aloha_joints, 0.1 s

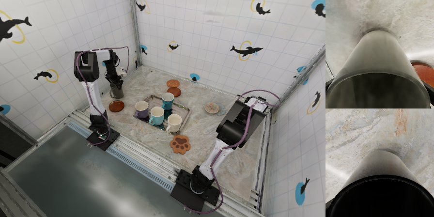R joints -14 107 80 -58 -7 -47, 359 -379 84, 13 8 -99, 54 -84 0, 80. L joints 25 105 82 -68 -1 38, 300 454 100, -1 0 -100, -20 -98 0, 80. Camera -249 -264 783, 58 34 -74, 51 -86 0
[0.437, 1.840, 1.438, -1.183, -0.009, 0.670, 0.84, -0.249, 1.860, 1.390, -1.004, -0.123, -0.826, 0.84]

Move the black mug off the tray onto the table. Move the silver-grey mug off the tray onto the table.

[0.436, 1.850, 1.446, -1.182, -0.010, 0.669, 0.67, -0.251, 1.870, 1.390, -1.001, -0.127, -0.828, 0.67]
